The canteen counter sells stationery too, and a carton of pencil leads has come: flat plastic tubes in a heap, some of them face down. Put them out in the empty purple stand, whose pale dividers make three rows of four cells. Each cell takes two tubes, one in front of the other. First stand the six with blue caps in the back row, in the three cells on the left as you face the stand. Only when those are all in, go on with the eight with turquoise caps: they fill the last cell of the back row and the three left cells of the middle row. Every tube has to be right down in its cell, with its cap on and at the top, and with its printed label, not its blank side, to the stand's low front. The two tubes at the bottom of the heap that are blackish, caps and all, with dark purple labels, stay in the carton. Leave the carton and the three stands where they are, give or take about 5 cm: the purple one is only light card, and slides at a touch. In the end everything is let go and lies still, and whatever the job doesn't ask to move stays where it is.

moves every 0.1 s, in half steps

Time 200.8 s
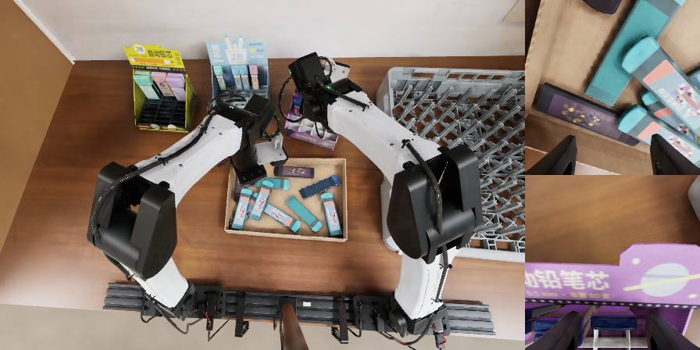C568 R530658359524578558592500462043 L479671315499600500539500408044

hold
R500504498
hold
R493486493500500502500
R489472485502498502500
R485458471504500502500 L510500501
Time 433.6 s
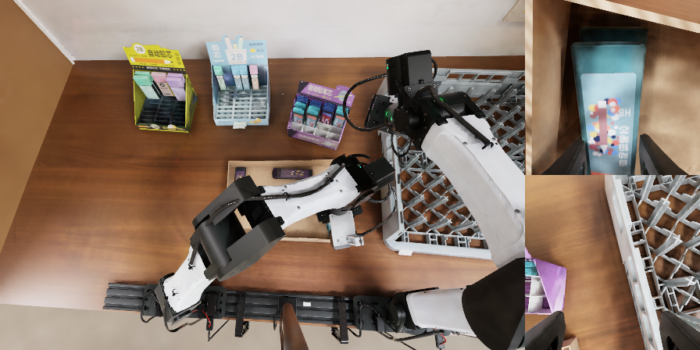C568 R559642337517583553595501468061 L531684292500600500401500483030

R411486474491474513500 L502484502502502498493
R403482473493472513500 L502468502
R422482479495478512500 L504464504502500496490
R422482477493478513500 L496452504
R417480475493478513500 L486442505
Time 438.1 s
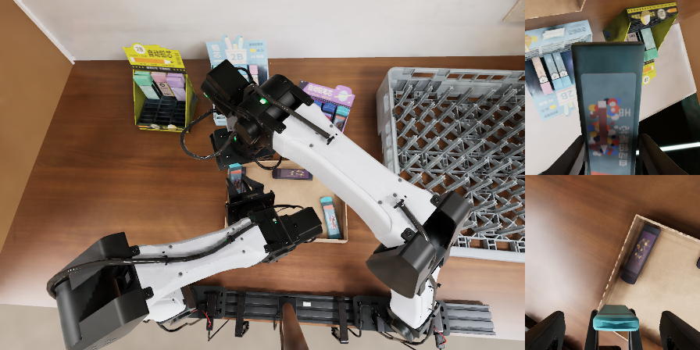C568 R474635312463592515589530534061 L473649305456532584411470465030

L482492498505500508490
L486494499505500506490
L492496501
L496498500
hold
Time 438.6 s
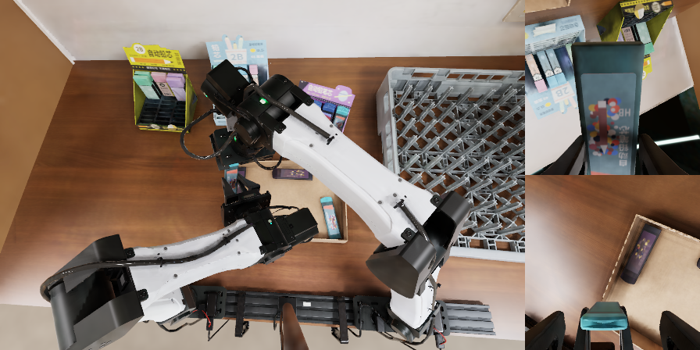C568 R474635312463592515589530534061 L471648305455529584412468464030

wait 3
R494506497
R489508491502498502500
R489508491
R493510491
R495504494
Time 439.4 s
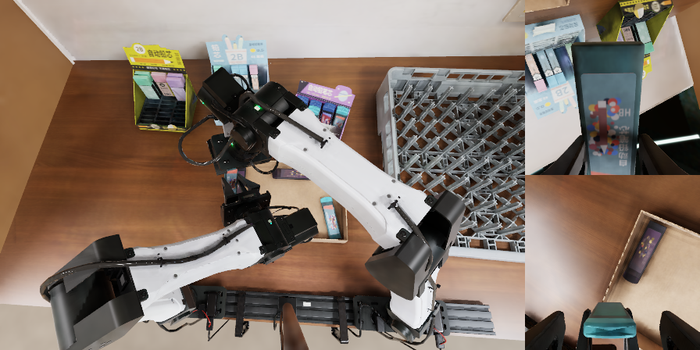C568 R472637311463592514588530535061 L471648305455529584412468464030

R497506492
R497502490
R499492494
R502484500504502504500
R502480504505502506500
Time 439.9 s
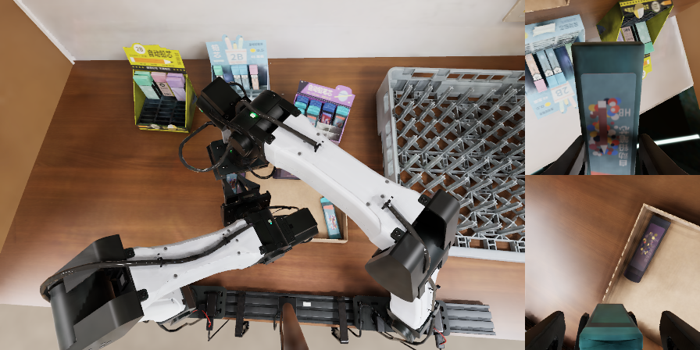C568 R471641309464592513589530535061 L471648305455529584412468464030

R502480504507502505500
R502480504506502503500
R504482502504502504500
R504482502
R504484502
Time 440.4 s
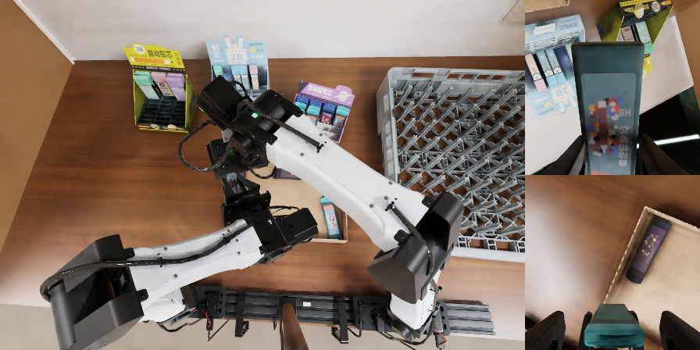C568 R471640309463592514588531535061 L471648305455529584412468464030

R504490502
R502498504
R502504502
R502506502
R502506502
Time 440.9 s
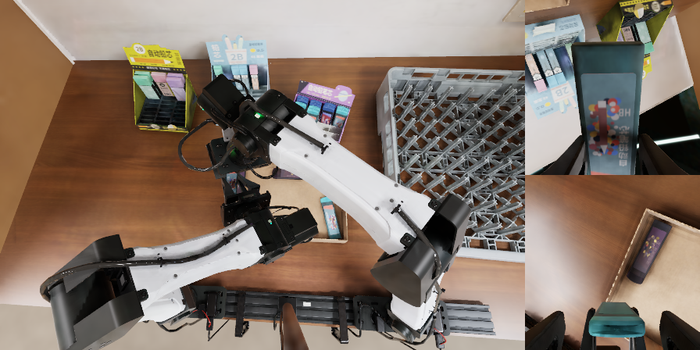C568 R472638309461591515588532535061 L471648305455529584412468464030

hold
hold
hold
R500500502500500500461
R500500502500500500461
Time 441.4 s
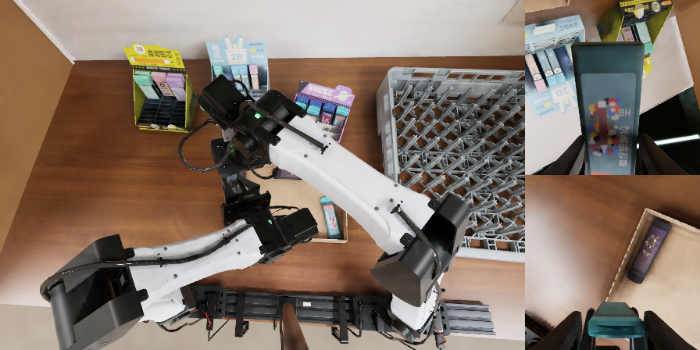C568 R472638309462591515588531535035 L471648305455529584412468464030

R500500502500500500482
R498500500500498500492
R498500500500498500492
R498500500500500500492
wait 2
L500500500498500500525
L500500500498500500525
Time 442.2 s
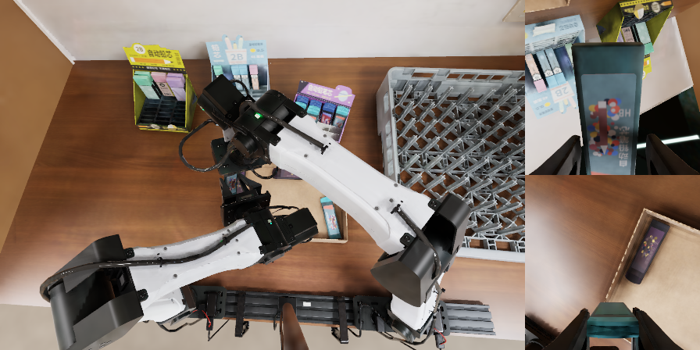C568 R472638309462591515588531535030 L471648305455529584412468464046

L500500500498500500515
hold
hold
hold
R499494512 L511492493502500498500
R500488524 L525488484
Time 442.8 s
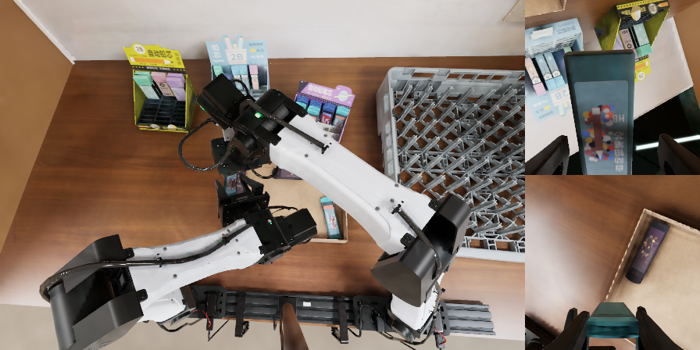C568 R472637310462591516588531535030 L470648303454530584413464465054

R511484537504506498490 L542492478499498488490
R525492550505512493490 L556502477496498478490
R550506546507522487490 L555508483483494469495
R570514542513534485490 L553510491471494467500
R559516527509528485490 L540510494474496478500
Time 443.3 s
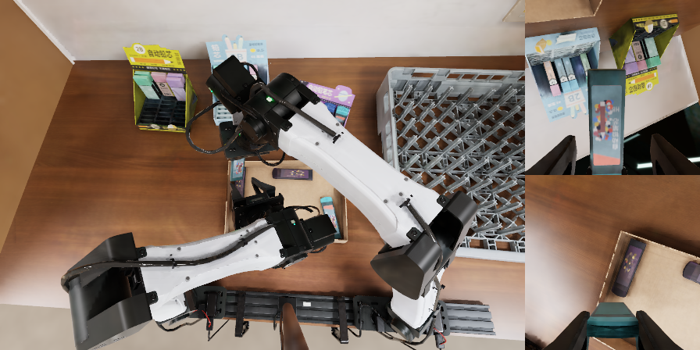C568 R478635317466591524592527527030 L479646300458542580410472467044

R572506524513530485490 L540520496468498483500
R581490527519534488490 L546526500462498483500
R597486531525540486490 L550528501458498480500
R604484535525542484490 L550534499454498480500
R604488537524544482490 L547540492452500480500
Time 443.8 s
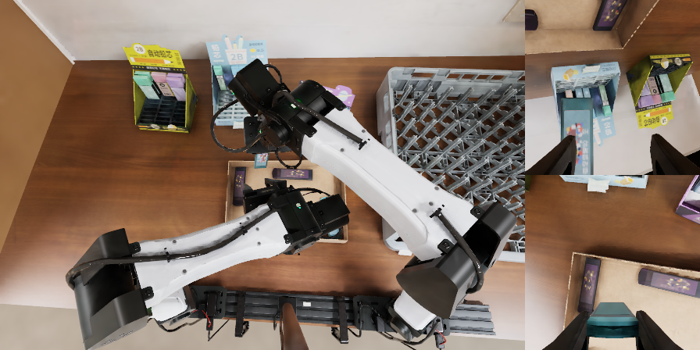C568 R492634323480590540598518510030 L486649300463564568407478470044

R604492537524544482490 L547544488452500478500
R606496537524544482490 L543548482450500476500
R608494534524546482490 L542550480449500474500
R580494523519534484490 L535540485462500481500
R582492521519534484490 L532542479462500481500
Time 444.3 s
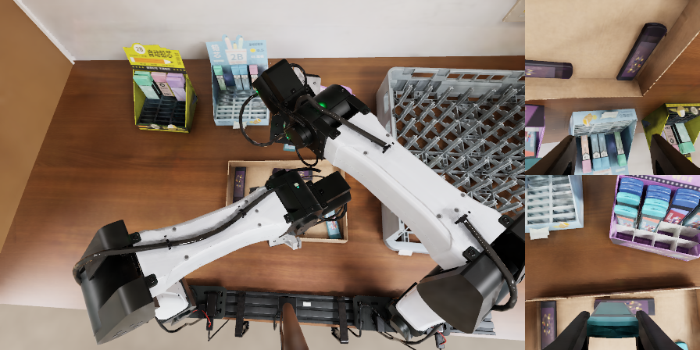C568 R508634329499584554599509488030 L491655298472583548405483474044

R587494524521536484490 L532546475460500478500
R576494517517530486490 L526538482468500483500
R578496521517532486490 L524542476466500481500
R574496523517532486490 L524546474464500481500
R568498520515530487490 L518546474466500485500
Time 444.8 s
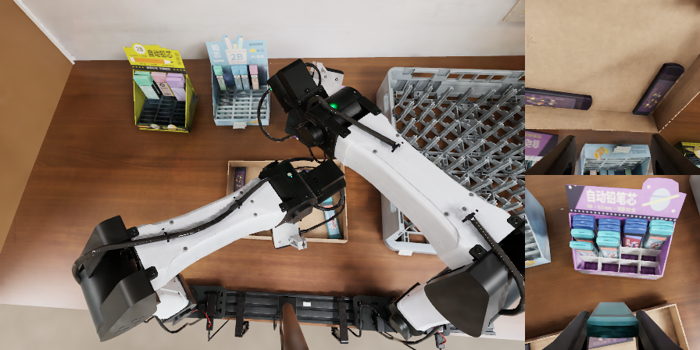C568 R519634335514578561596505471030 L495660295484593532403492475044

R556504523511520489490 L513550469463500487500
R542512524507512493490 L511552467463500487500
R538518523501508494490 L509550469465500487500
R532520515497504492490 L507544471471500491500
R521520506497500490490 L510540473473502492500
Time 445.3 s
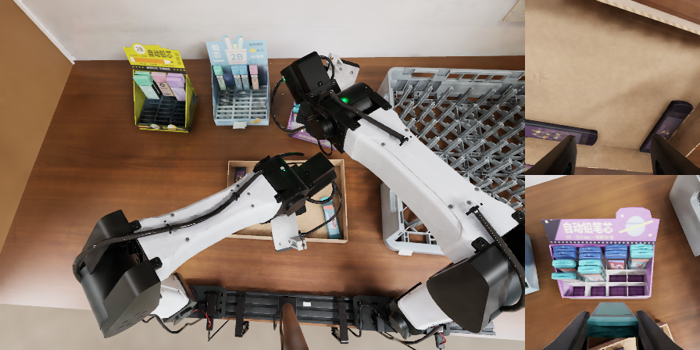C568 R525633339519575564593507464030 L496665291492598517403496476044

R512520501497500490490 L508538475475500492500
R510522499495500490490 L508538477475500492500
R510522497495500490490 L506536477475500492500
R510522497495500490490 L506536477475500492500
R510522497495500490490 L506534477475500494500
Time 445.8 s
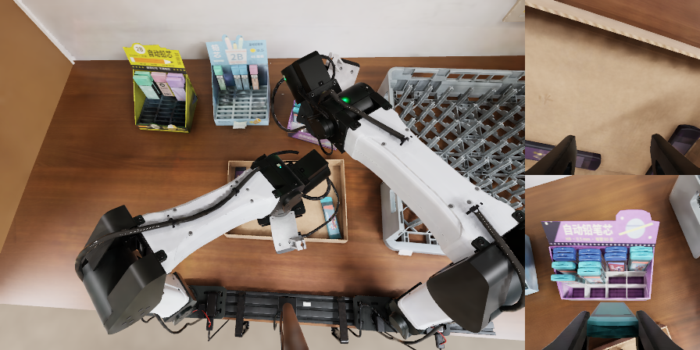C568 R526633340519575564593506465030 L497668289498600507403500476044

R510520499495500492490 L504530482482500496500
R506516499497500494490 L505526486486500497500
R504512502 L503522488488500499500
R502510502 L501518490490500501500
R502504502 L499518490490500501500
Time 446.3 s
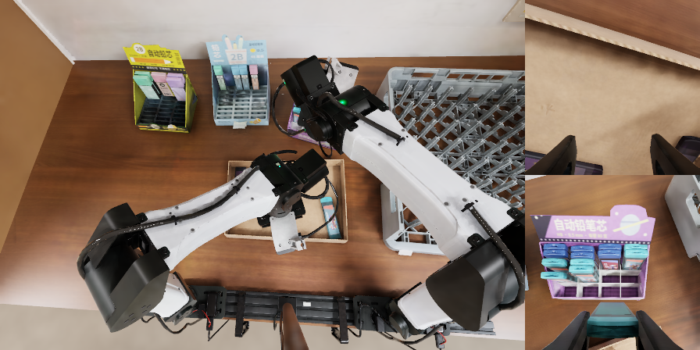C568 R526636339521575563594503465030 L498670288500600503403501476044

L499520492490500501500
L499516492492500501500
L499510494
L502504496
hold
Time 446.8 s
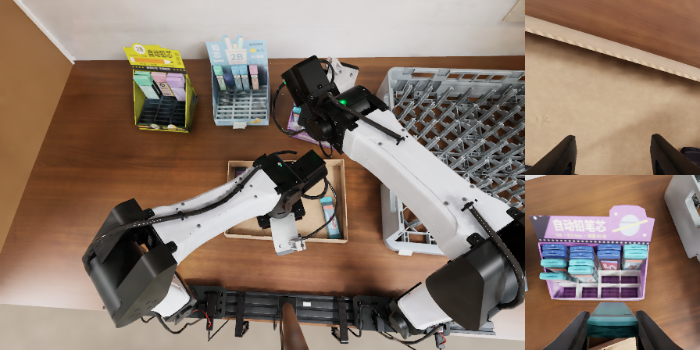C568 R527636339521575563594503465030 L498672287500600500403499476044

hold
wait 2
R501506508
R501514514
R504526524496500500490
R507538530
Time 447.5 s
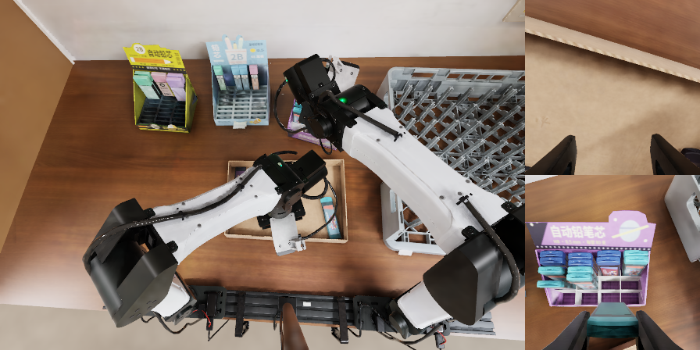C568 R528638342522575563593503464030 L498672287500600499403499476044

R505540536
R501532532
R498526524496496504490
R496522518496496504490
R493518517496496504490
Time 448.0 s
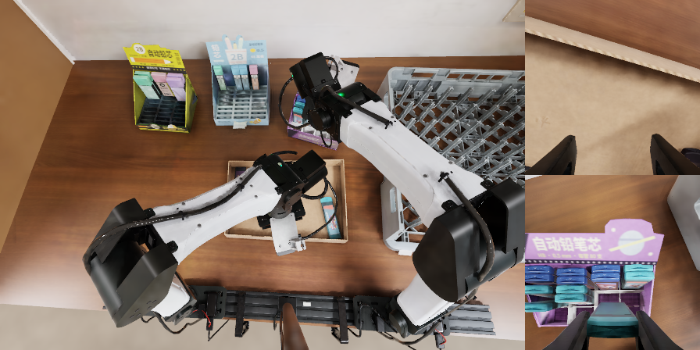C568 R530644348523575562593502463030 L498672287500600499403499476044

R493516515498496504490
R493512515498496504490
R493510513
R493512513
R493512513499496506490
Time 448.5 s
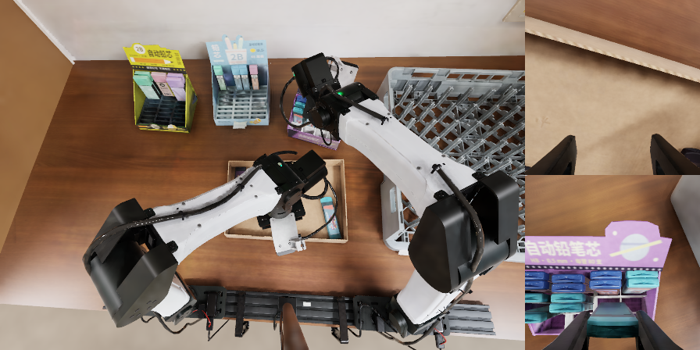C568 R531648351523576561593502463030 L498672287500600499403499476044

R491506511501496506490
R492502505
R490504501
R492504499
R492504499
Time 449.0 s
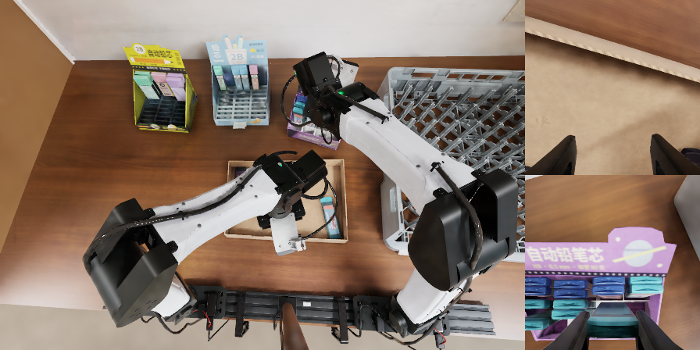C568 R530648352522575562593503463030 L498672287500600499403499476044

R492504499
R492502499
R496502498
hold
hold
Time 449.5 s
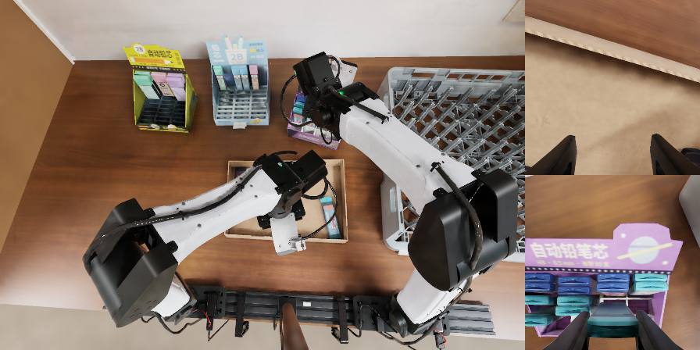C568 R530648352520576562593505464030 L498672287500600499403499476044

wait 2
R500506500498500498490
R500512500496500496490
R498514500496500496490
R500508500
hold
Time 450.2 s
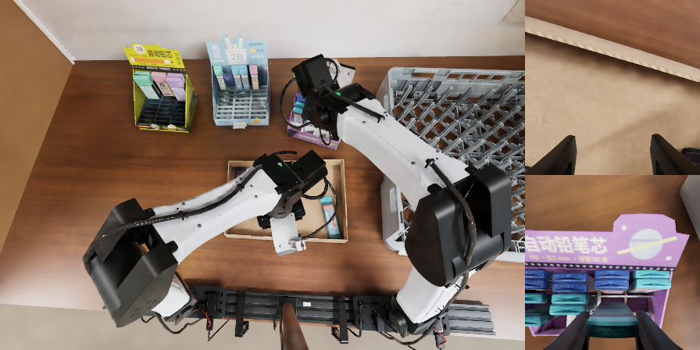C568 R530651352521577560593503464030 L498672287500600499403499476044

R500494502
R500494502
R498494502
R498494502
R500492504
R500492504
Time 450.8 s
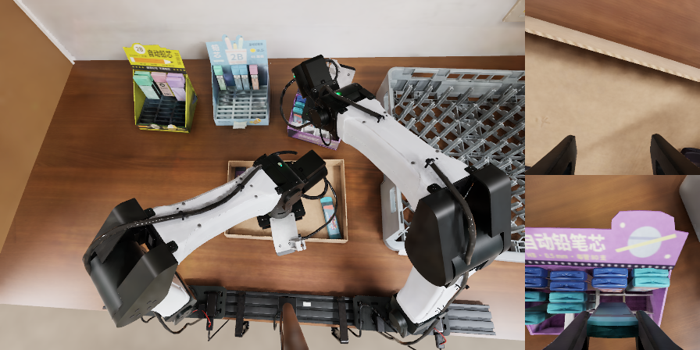C568 R530651351521578559593502464030 L498672287499600499403499476044

R498492504
R498492504
R500492504
R502494504
R500496502
hold
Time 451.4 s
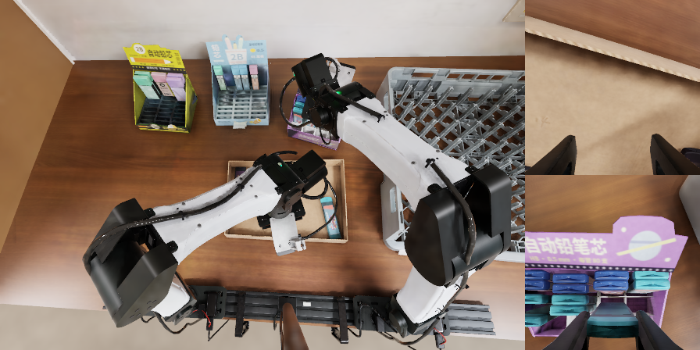C568 R530650352521577560593502464030 L498672287499600499403499476044

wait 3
R500500500500504504490
R502500500503508508490
R500506500501508506490
R498512500498506504490
R498512500
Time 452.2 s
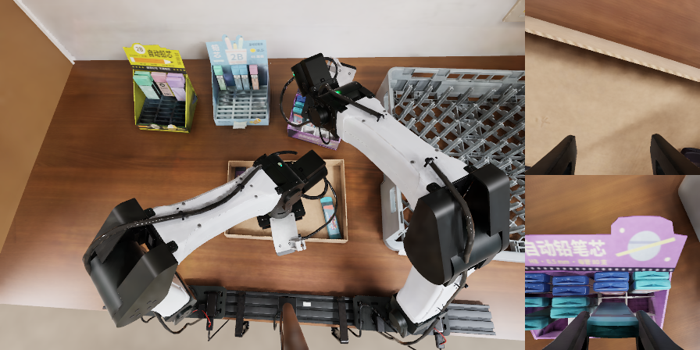C568 R530651352521577560593503462030 L498672287499600499403499476044

R500516500498502500490
R500516500498500498490
R500514500
R500512498
R500508498
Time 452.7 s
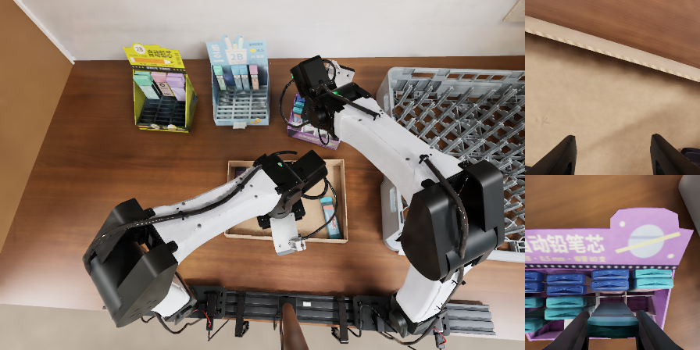C568 R530653352522578558592502462030 L498672287499600499403499476044

R502504498
R502504500
R502504498
R500504498
R502506498
R502506498
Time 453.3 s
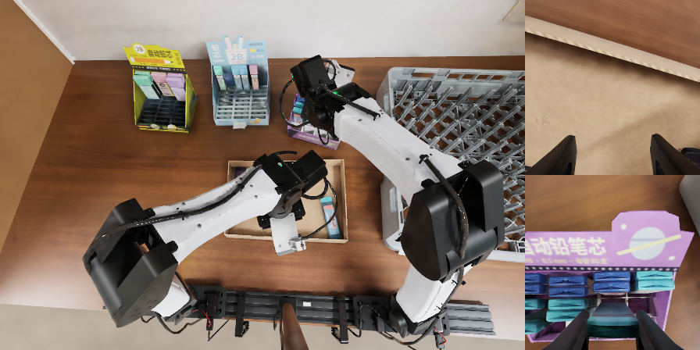C568 R530652353522578559592503462030 L498672287499600499403499476044

R502506496
R502506496
R502506496
R502506496
R502504498
hold
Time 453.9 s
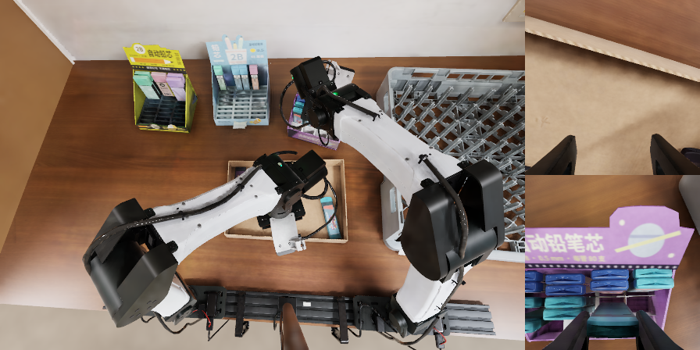C568 R530653352522578558592502462030 L498672287499600499403499476044

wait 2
R500506500498500500490
R500510500
R500514500496500498490
R498518498
R498520502
R498520504
R499522506
R499522506496500498490
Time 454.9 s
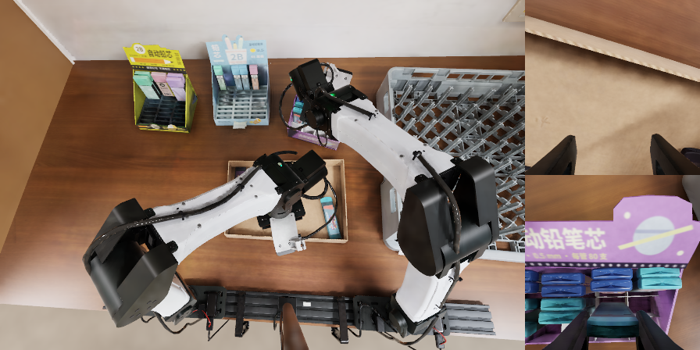C568 R530656353523579557592501462030 L498672287499600499403499476044

R500516504
R500510502
hold
hold
hold
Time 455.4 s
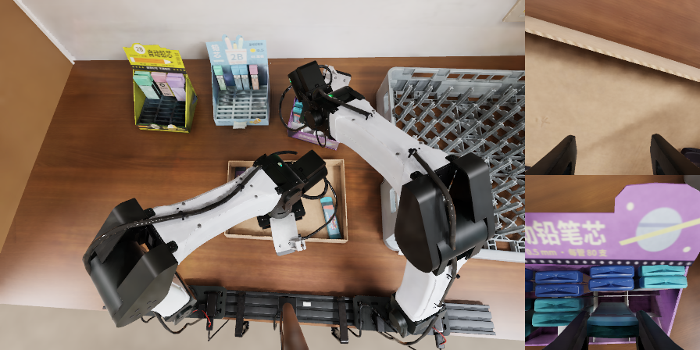C568 R530658353523579556592500462030 L498672287499600499403499476044

R498498502500500500514
R498498502500500500514
R498498502500500500510
hold
hold
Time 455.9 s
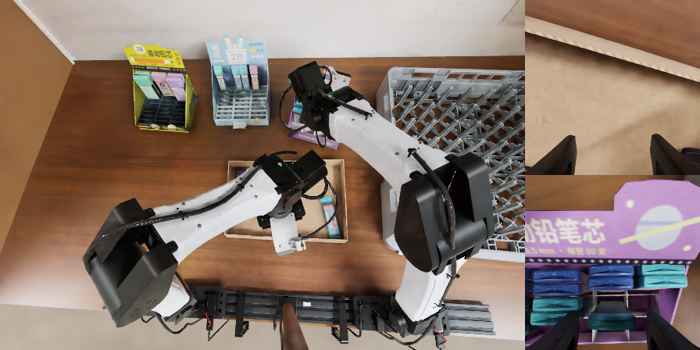C568 R530658353523580556592500462043 L498672287499600499403499476044

R498496504
R498494504
R498494504
R494480497502498502500
R491466487
R488452473504500504500 L510500501
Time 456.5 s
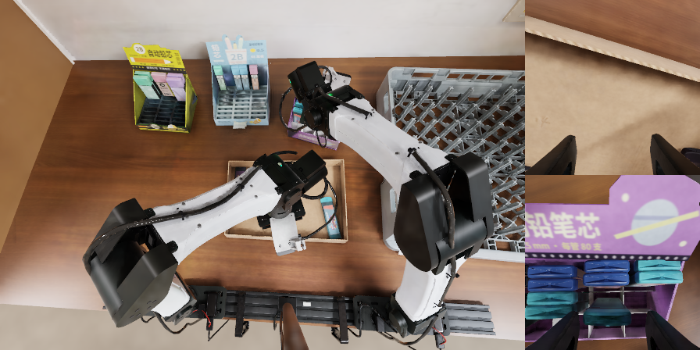C568 R530659351524581554592497462043 L498672287499600499403499476044

R485436463509504505500 L520500500
R504424451511502507518 L536498503500502500500
R529418445513498507518 L553490503
R534436455511498505508 L547486506504502496500
R551462463504498504500 L545486504
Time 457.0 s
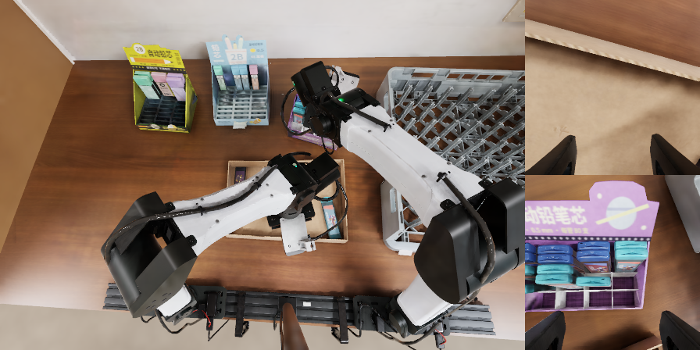C568 R531649344523579557592501462061 L503673287499600499402498478044

R572484471 L551488503504500498500
R586490472 L558488503502502498500
R584482472502496502500 L564488500
R580478471502494502500 L568486502502502498500
R577480467502492502500 L572488501
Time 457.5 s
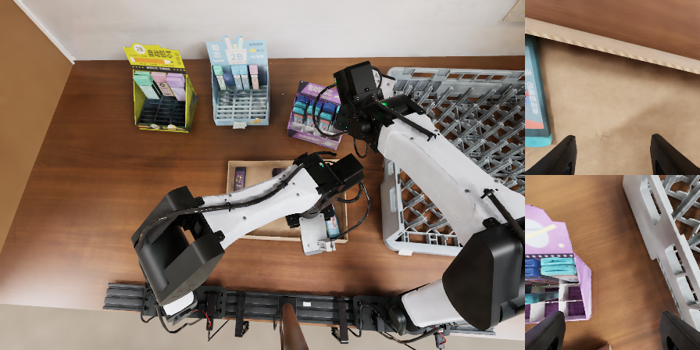C568 R550648341526580555591500458061 L514673287499600499402498481044

R577482469502492502500 L570488500502502498500
R568484470500490502500 L564488500
R556484473500490502500 L556488501502502498500
R542488476500488502500 L548488502
R522490480502488504500 L532490501
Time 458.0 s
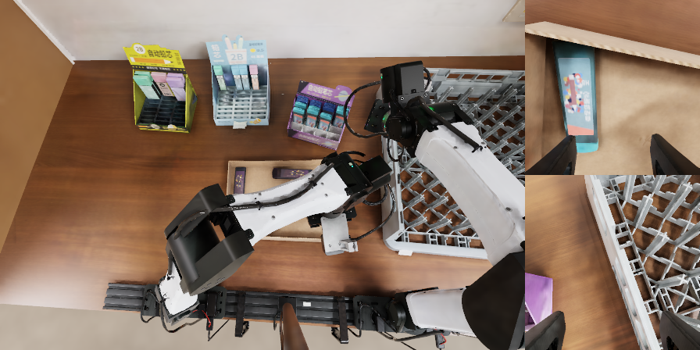C568 R564646338526580554591499458061 L525673287499600499401499483044

R518490480502490504500 L528490499
R516490480502490504500 L526490500
R518490480502492504500 L528488499
R514490481504494504500 L524490500
R510490483504494504500 L522490500
